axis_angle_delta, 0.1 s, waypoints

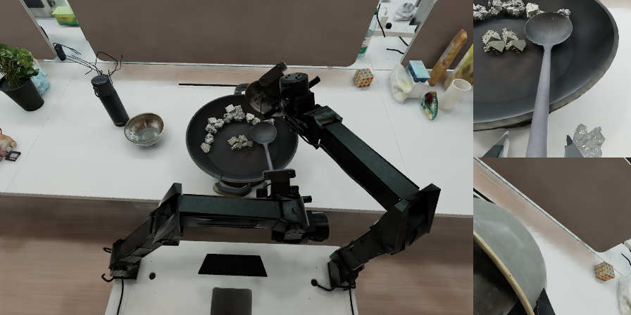R 432 -143 305, 93 1 -38, 24 -78 57, 5. L 198 -110 168, 90 10 -43, 11 -99 1, 40. Camera -178 -34 855, 56 4 -83, 4 -100 -2

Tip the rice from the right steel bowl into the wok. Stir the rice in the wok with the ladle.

right position: 0.0 0.0 0.0; rotation: 0.35 0.17 0.92 0.8; gripper: 0.0
left position: 0.1 0.4 0.4; rotation: 0.69 -0.72 -0.07 1.9; gripper: 4.2
